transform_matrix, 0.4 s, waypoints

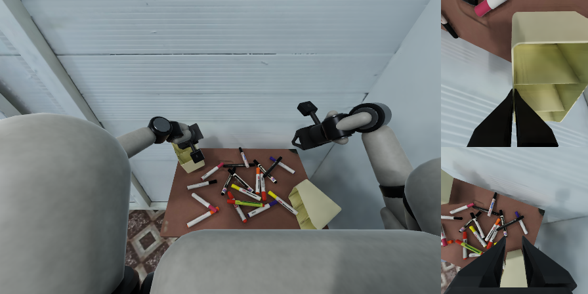R 492 -216 228, 54 20 -82, 34 -94 0, 30. L 590 180 137, 55 -5 -83, -34 90 -28, 2. Base. Camera 63 58 641, 70 0 -72, 0 -100 0
right matrix: 0.772 0.342 0.535 0.492 0.281 -0.940 0.195 -0.216 0.570 -0.001 -0.822 0.228; gripper: 0.030
left matrix: -0.765 -0.337 0.548 0.590 -0.433 0.900 -0.052 0.180 -0.476 -0.277 -0.835 0.137; gripper: 0.002
base: 0.000 0.000 0.000

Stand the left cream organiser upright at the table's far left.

right matrix: 0.772 0.342 0.535 0.492 0.280 -0.940 0.196 -0.216 0.570 -0.001 -0.822 0.228
left matrix: -0.827 -0.199 0.525 0.592 -0.226 0.974 0.013 0.180 -0.514 -0.109 -0.851 0.123; gripper: 0.000
